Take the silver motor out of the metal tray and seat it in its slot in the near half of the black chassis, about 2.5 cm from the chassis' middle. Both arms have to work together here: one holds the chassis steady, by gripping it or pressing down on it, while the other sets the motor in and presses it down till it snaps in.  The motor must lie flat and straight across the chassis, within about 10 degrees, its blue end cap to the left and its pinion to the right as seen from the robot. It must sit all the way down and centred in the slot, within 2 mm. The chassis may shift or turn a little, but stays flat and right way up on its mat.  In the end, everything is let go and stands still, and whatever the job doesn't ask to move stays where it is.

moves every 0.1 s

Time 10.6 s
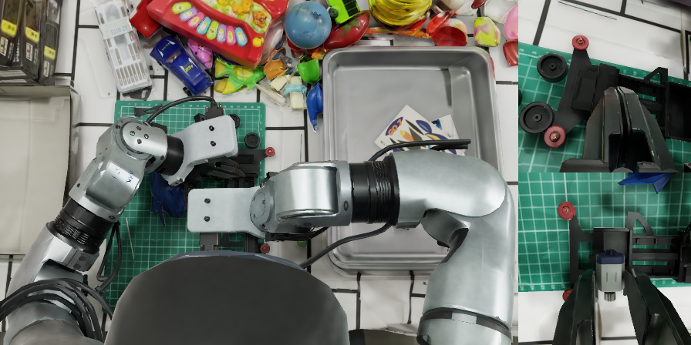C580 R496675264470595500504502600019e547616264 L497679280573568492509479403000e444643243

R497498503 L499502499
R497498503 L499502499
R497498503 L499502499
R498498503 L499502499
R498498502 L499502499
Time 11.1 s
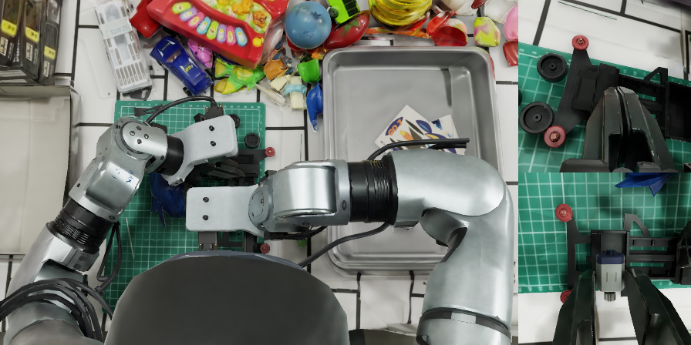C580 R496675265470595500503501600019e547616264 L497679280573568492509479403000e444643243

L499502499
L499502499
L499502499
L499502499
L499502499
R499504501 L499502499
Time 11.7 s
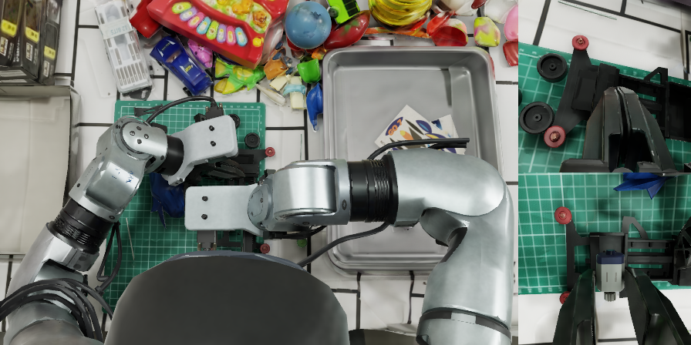C580 R496675265470595501504501600019e547616264 L497679280573568492509479403000e444643243

R498507502 L499502499
R497509503 L499502500
R498509501 L499502499
R500509500 L499502499
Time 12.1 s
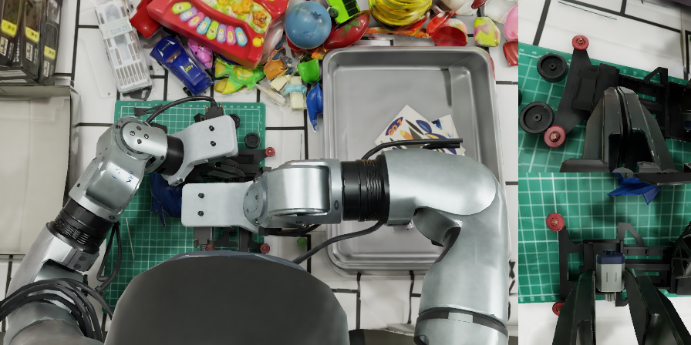C580 R494677266469595501504500600019e545616264 L497679280573568492509479403000e444643243

R501509499 L499502499
R502509499 L499502499
R501509499 L499502500
R501507498 L499502499
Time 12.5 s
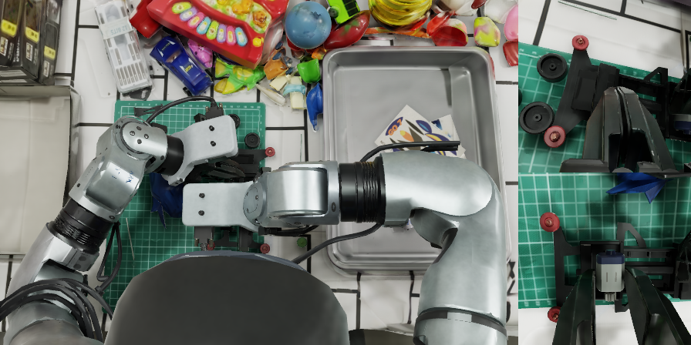C580 R494679267469595501504500600019e545617264 L497679280573568492509479403000e444643243

R501504498 L499502499
R502503497 L499502499
R502502498 L499502499
R502502498 L499502499
R502502498 L499502499
R501502498 L499502499
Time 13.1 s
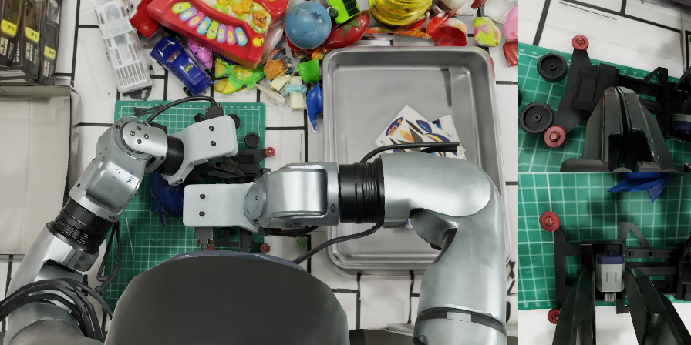C580 R494679266470595501504500600019e545617264 L497679280573568492509479403000e444643243

R501501499 L499502499
L499502499
L499502499
L499502500
L499502499
L499502499
R500500500500499500514 L499502499
R500500500500499500509 L499502499
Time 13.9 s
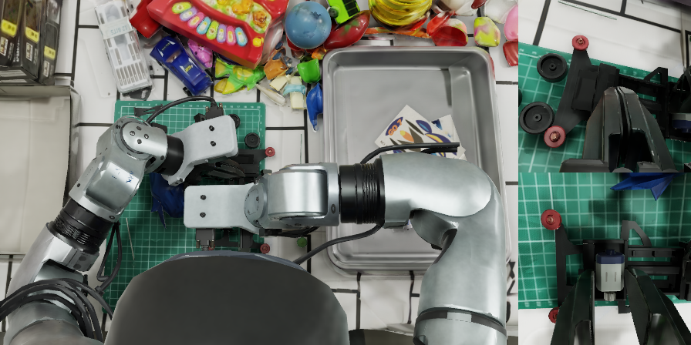C580 R495680266469595500503501600024e545618264 L497679280573568492509479403000e444643243

R500500500500500500507 L499502499
L499502499
L499502499
L499502499
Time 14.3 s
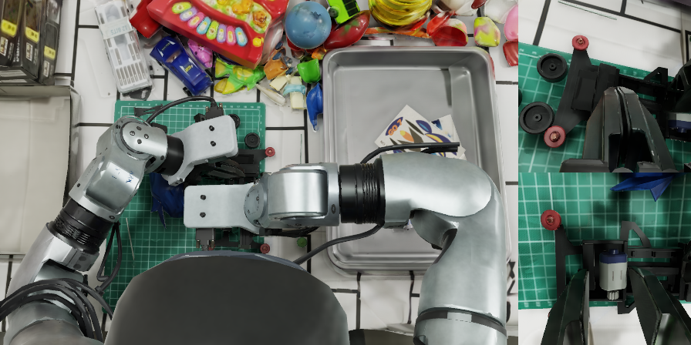C580 R494680266469595500503501600028e545617264 L497679280573568492509479403000e444643243

R500494500 L499502499
R500487500 L499502499
R499488499 L499502499
R498493499 L499502499
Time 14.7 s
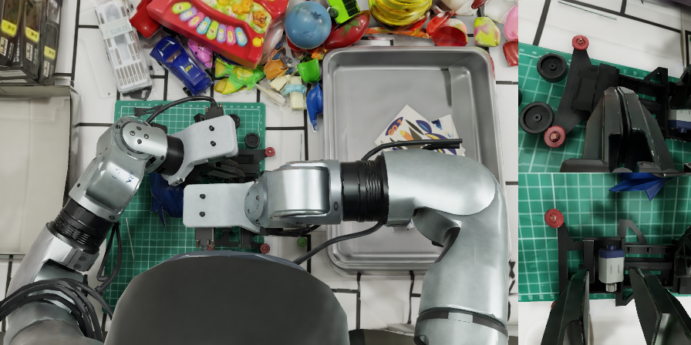C580 R495677266470595501503500600028e545616264 L497679280573568492509479403000e444643243

R499497499 L499502499
R499498500 L499502499
R498498500 L499502499
R499498501 L499502500
R499498501 L499502499
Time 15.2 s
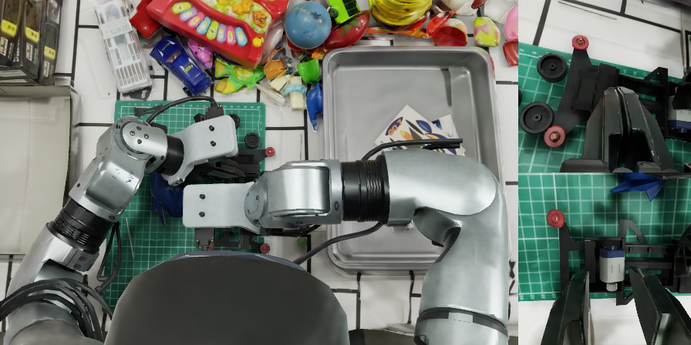C580 R495677266470595501503500600028e546616264 L497679280573568492509479403000e444643243

L499502499
L499502499
L499502499
L499502499
L499502499
L499502499
R500500500500500500472 L499502499
R500500500500500500472 L499502499
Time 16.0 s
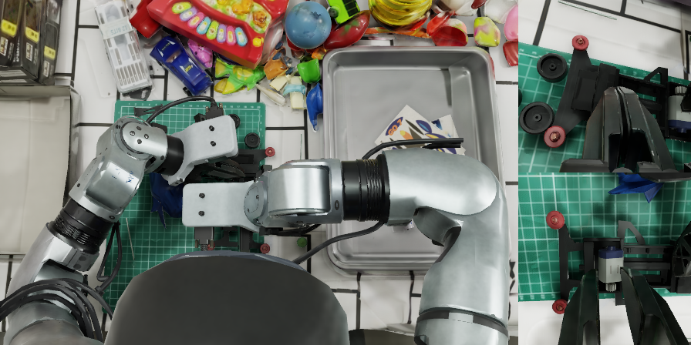C580 R495676266470595501503500600007e546616264 L497679280573568492509479403000e444643243

R500501500500500500486 L499502499
L499502499
L499502499
L499502499
R501503500 L499502499
R501506500 L499502499
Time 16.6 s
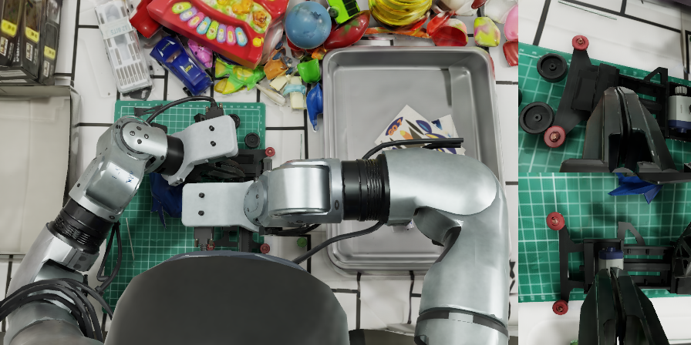C580 R494676266469595500503501600000e546616264 L497679280573568492509479403000e444643243

R501508499 L499502499
R501509500 L499502499
R501510499 L499502499
R502510499 L499502499
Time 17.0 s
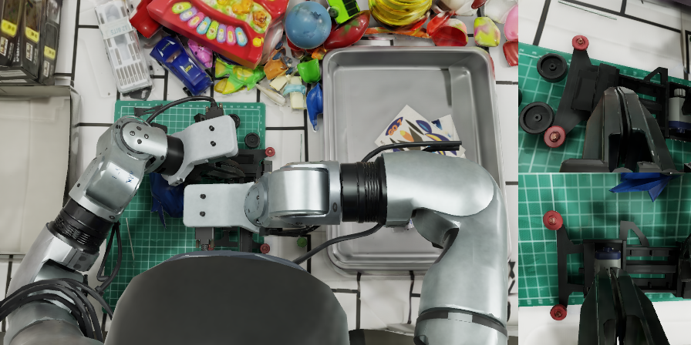C580 R494678266469595500503501600000e545617264 L497679280573568492509479403000e444643243

R501507499 L499502499
R501506498 L499502499
R501506498 L499502499
R501506498 L499502499
R502500498 L499502499
R502494498 L499502500
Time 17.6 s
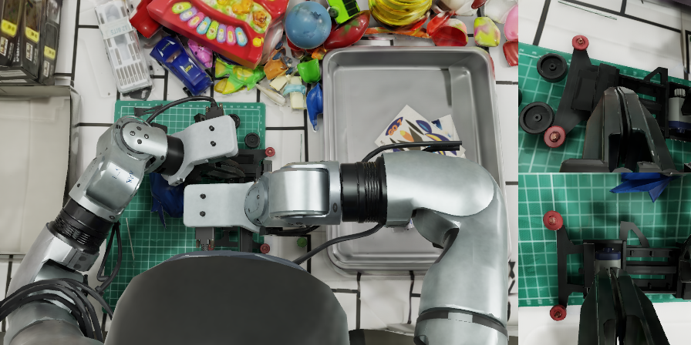C580 R495678266469595500503501600000e546617264 L497679280573568492509479403000e444643243

R501485497 L499488499
R501476498 L499474499
R499482498 L500476499
R500491497 L503481502501501497500
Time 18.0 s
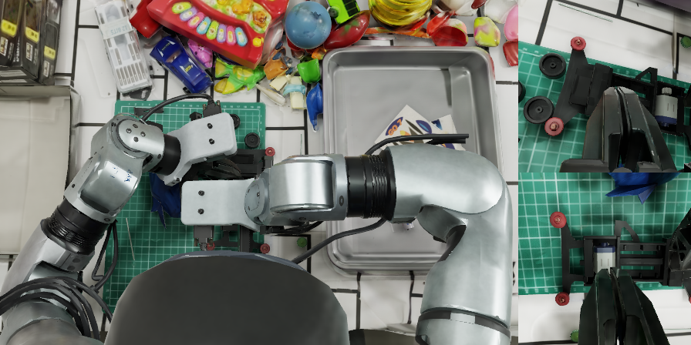C580 R495673267470595501504500600000e546614265 L496676279571570492511477403000e443642244

R500498498 L503490502501501497500
R499499498 L503492502502501497500
L503492503502501497500
L503493503502501498500
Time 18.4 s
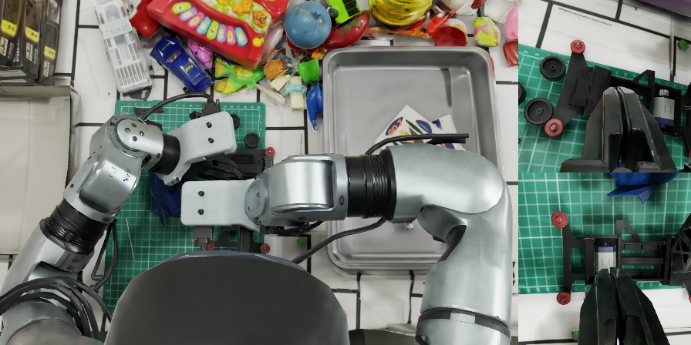C580 R495673266470595501504500600000e546614265 L496675279572569492511477403000e443642244

L502494502
L501496501
L501498500
hold
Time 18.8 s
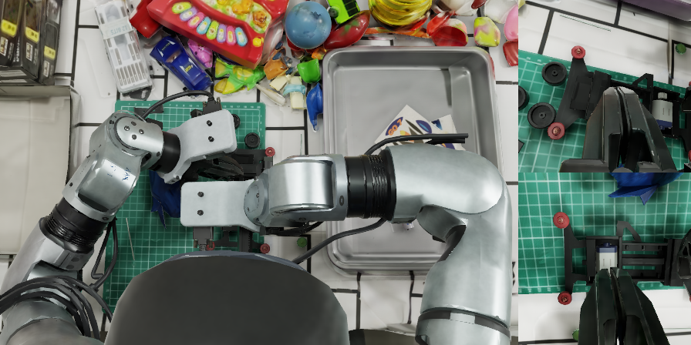C580 R495672266470595501503500600000e547614264 L497674279572569492510478403000e442642243

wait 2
R515488500500506503540 L485488495501494497540
R530477501500512505540 L470477491502488495540
R539469499500515507540 L461469488503484494540
R536467496500514508540 L462464489504483493540
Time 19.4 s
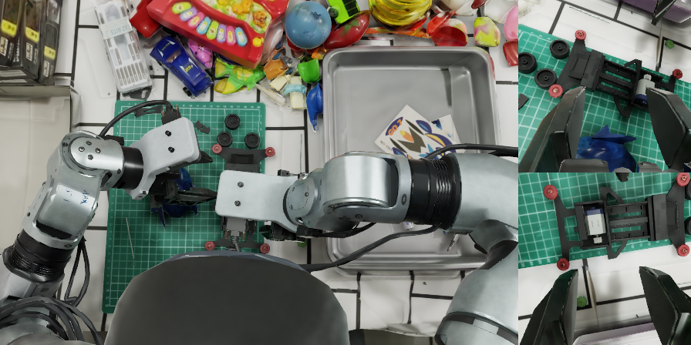C580 R506665267466594507519500598051e558612261 L487667276576565503522478405053e436641236

R521478495500508506538 L475475494503489495537
R505489495500503504523 L488486499502495498521
R497497497499500502508 L497496501501498500506
hold
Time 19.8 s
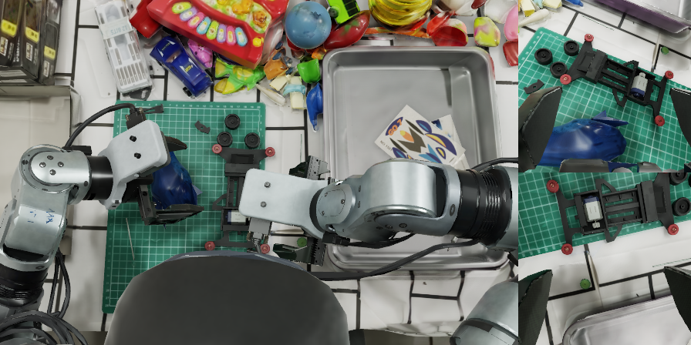C580 R509661266462592509523500597081e565609257 L482661276578562510528481406081e434640231

L499502499
L499503499
L499502499
L499502499
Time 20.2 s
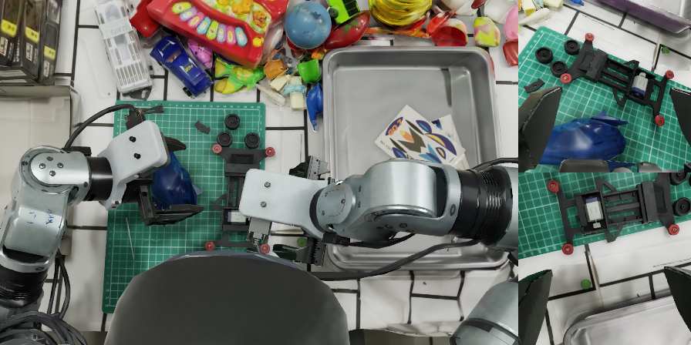C580 R509661266462592509523500597081e565609257 L482662275577562511529481406081e434640230

hold
hold
hold
hold
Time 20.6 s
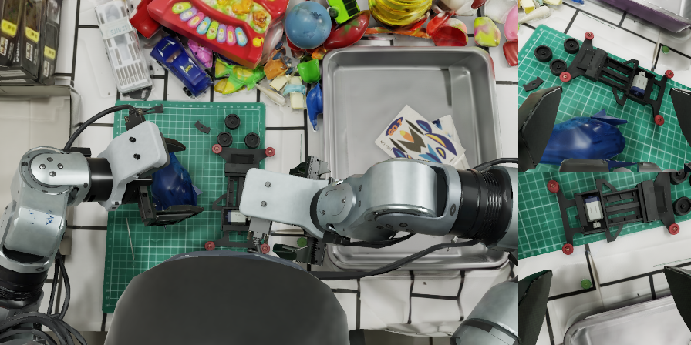C580 R509661266462592509524501597081e565609257 L482662275577562511529480406081e434640230

hold
hold
hold
hold
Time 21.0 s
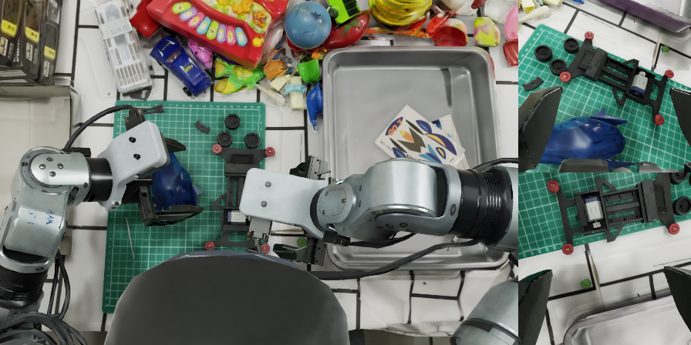C580 R509661266462592509524501597081e565609257 L482662275577562511529480406081e434640230

hold
hold
hold
hold
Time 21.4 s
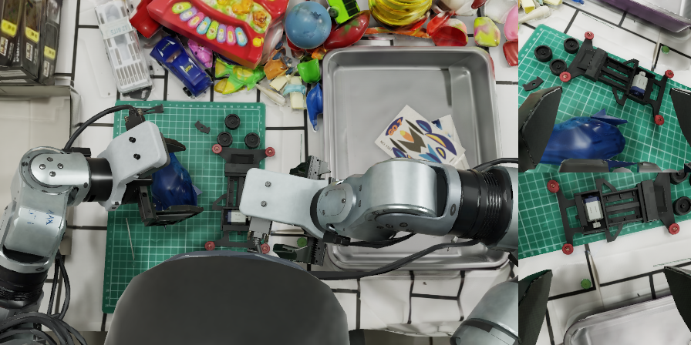C580 R510661266462592509524501597081e565609257 L482662275577562511529480406081e434640230

done
